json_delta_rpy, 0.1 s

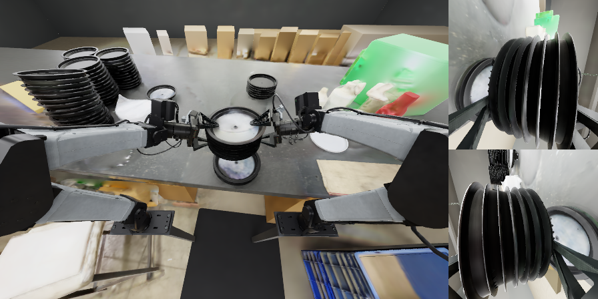R 294 -124 196, 19 90 -39, -4 -39 -92, 95. L 286 54 188, 22 -91 -35, 7 -34 94, 97. Camera -80 4 574, 60 0 -80, 1 -100 1

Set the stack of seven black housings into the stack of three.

{"right": {"position": {"x": -3.8, "y": -2.0, "z": -4.0}, "rotation": {"roll": 0.0, "pitch": -0.4, "yaw": 0.0}, "grip": 0.57}, "left": {"position": {"x": -3.7, "y": -1.4, "z": -4.4}, "rotation": {"roll": 0.0, "pitch": -0.4, "yaw": 0.1}, "grip": 0.58}}
